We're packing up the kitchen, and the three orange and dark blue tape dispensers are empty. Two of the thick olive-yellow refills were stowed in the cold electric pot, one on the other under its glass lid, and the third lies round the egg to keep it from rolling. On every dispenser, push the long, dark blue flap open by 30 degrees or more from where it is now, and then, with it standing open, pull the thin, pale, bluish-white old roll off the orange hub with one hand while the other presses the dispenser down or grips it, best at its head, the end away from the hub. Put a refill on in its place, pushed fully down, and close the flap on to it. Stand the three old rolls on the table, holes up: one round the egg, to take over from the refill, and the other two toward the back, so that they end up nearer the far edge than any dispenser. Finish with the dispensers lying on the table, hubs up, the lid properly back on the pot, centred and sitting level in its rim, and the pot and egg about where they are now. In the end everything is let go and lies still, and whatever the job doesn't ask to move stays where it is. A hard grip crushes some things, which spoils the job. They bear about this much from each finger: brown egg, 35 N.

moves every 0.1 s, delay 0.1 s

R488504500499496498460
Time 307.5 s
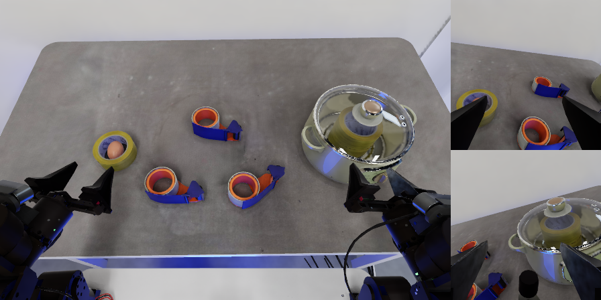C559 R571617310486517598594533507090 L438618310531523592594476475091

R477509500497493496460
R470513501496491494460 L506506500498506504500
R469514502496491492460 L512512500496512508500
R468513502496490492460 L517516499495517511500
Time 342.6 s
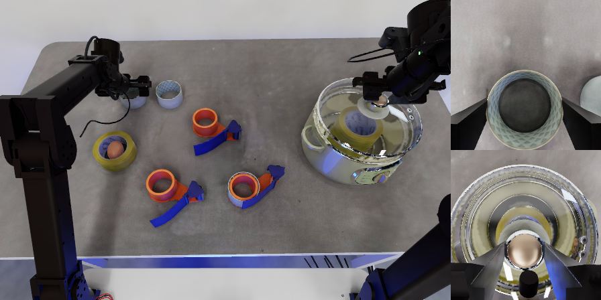C559 R586619352503595532600500491047 L427665401501585552600500498079

R500497501
R500498501
hold
hold
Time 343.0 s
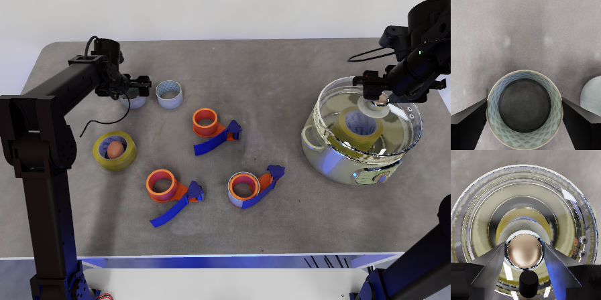C559 R586619352503594533600500491047 L427665401501585552600500498079

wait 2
R510499492500503500490
R519499485500505500490
R527501478499507500490
R529504476499507500490
R528505476499507501490
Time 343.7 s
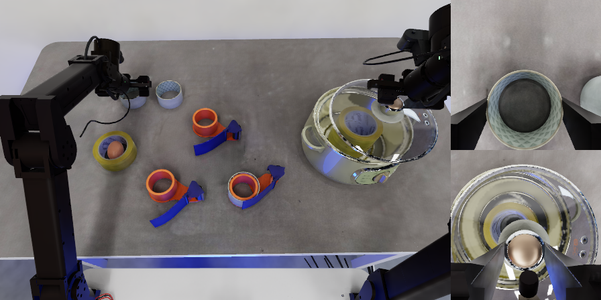C559 R594618346506594534599500483047 L427665401501585552600500498079

R528504477499507501490
R527503477499507501490
R526503476499507501490
R526503476500507501490
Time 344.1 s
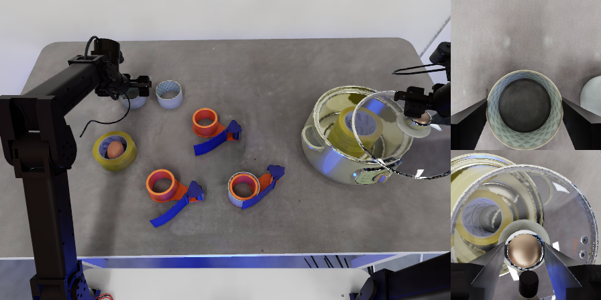C559 R605618337510594533596499473047 L427665401501585552600500498079

R526504477500506501490
R527504477499506501490 L500500499500500500514
R527504477499506501490 L500500499500500500512
R526504476499507502490 L500500499500500500510
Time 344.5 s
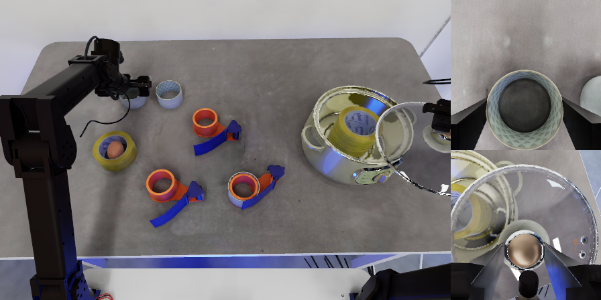C559 R616617328514594532593499463047 L426666400501587550600500498084

R525504477500507502490 L501491506504500500500
R524504477500506502490 L501476503505500500500
R525504477499506502490 L502467496504500500500
R526507478499507502490 L501463487
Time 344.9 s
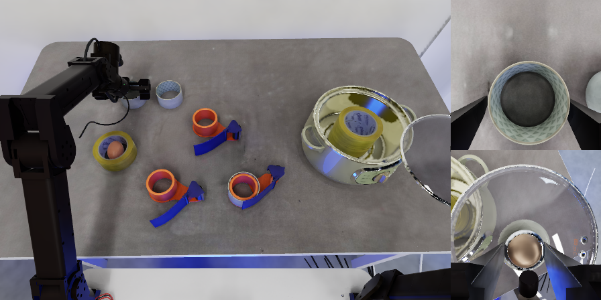C559 R629617317518594530588498452047 L425663399500586551600500499089

R525511479500507502490 L500466481
R524520484500508503490 L497477473498500500460
R522525490500508503490 L493486468498500500460
R518531498501508502490 L490494464497500500460
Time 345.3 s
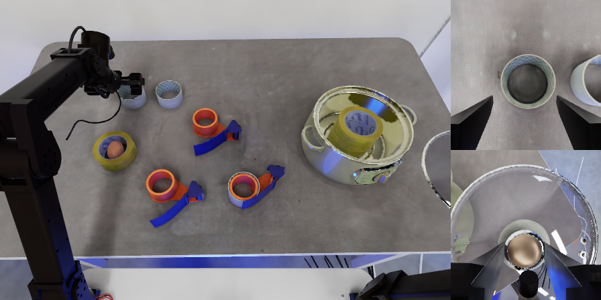C559 R638621310521594527583498444047 L425654391500587550600500499067

R514535502501508502490 L490495465498500499470
R511537505501509502490 L490494467499500499482
R511538507501509501490 L492494468499501499493
R509538508501509500490 L493494467499501499500
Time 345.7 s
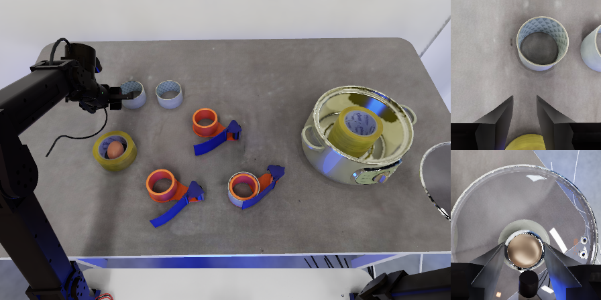C559 R643634310522594525577499436047 L420654376499589545600501501028

R509538509501509501490 L492494467499501499500
R508538508501509501490 L491495467499500500500
R508538507501508501490 L492495466498500500500
R505530504500506500490 L493495468
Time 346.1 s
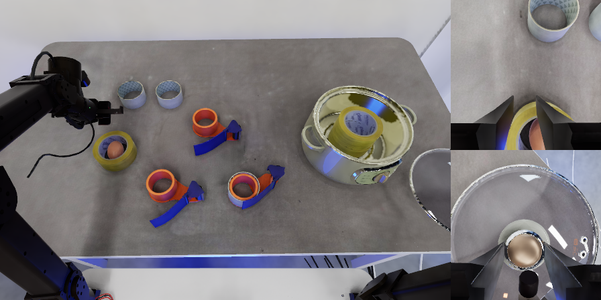C559 R646648313524594524570500429047 L416653362498591541600501502027

R503522502500504500490 L494496473499501499500
R501516500 L496496479
R500511499 L499497488
R499511499 L499496490500501499500
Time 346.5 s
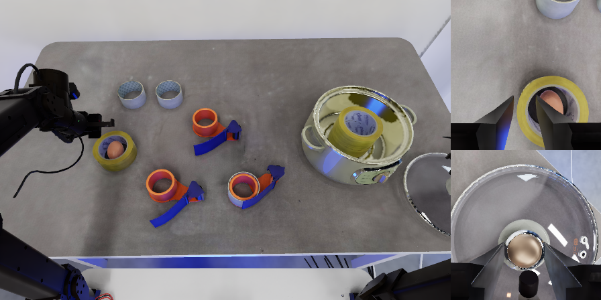C559 R647655314526594523567500426047 L413652353498592539600501503027

R499511499 L499497490
R499511498 L499496489
R498510498 L500497491500501499500
R498509498 L501496493
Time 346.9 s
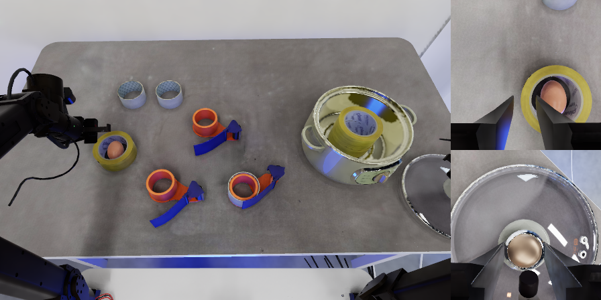C559 R648657314526594523567500426047 L411652349498592538600501503027

R498509498 L501497493
R498510498 L500497492
R498510498 L500497493500501499500
R498508498 L501496496
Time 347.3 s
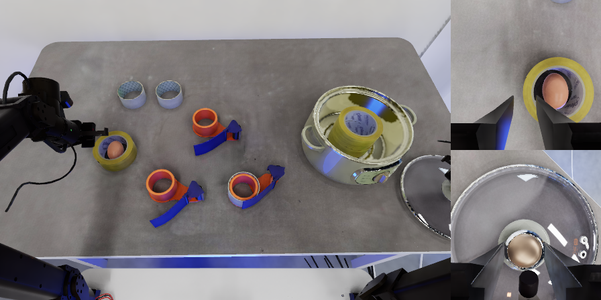C559 R648658314526594523567500426047 L410652346498593537600501503027

R498506498 L502496499
R498505498 L502496500
R498505498 L503496501
R498504498 L503496501
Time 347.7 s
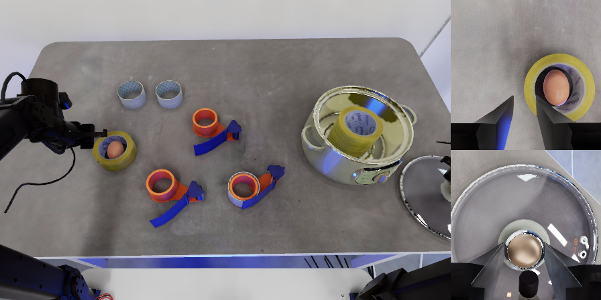C559 R647659314526594523567500426047 L410652345498593536600501503027

R499502498 L502496501
L502497501
hold
hold
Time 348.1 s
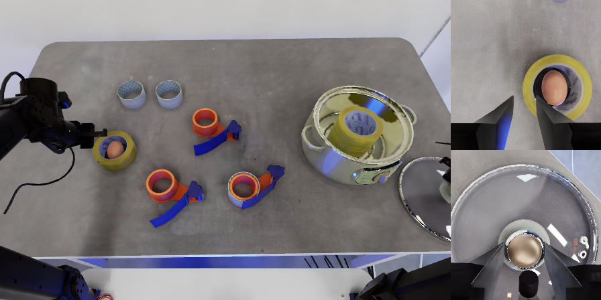C559 R647660314526594523567500426047 L411651345499593537600500502027

hold
hold
R500501500500500500524
R500501500500500500524
R499500500500500500520
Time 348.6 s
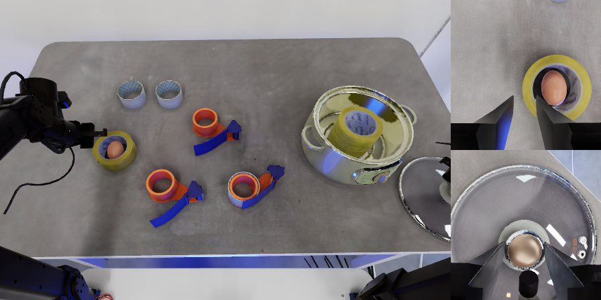C559 R648659314526594523567500426057 L411651345499593537600500502027

R497502497
R497492497
R497480498
R493471502500498501500
